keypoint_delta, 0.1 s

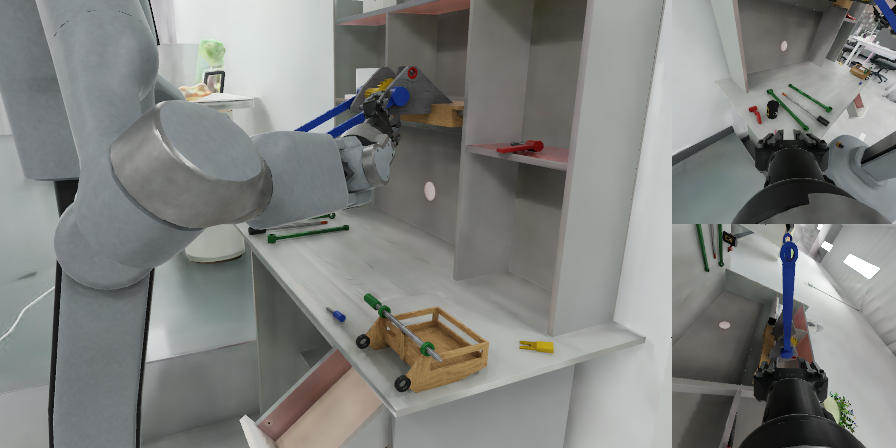R 105 55 968, 31 -28 91, -38 -91 -16, 45. L -252 328 1473, 63 68 -37, -34 -19 -92, 24. Camera 410, 0 28 96, 100 0 0

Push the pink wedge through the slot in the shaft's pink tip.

R500500500498496499501504501 L485506514496515515494508508
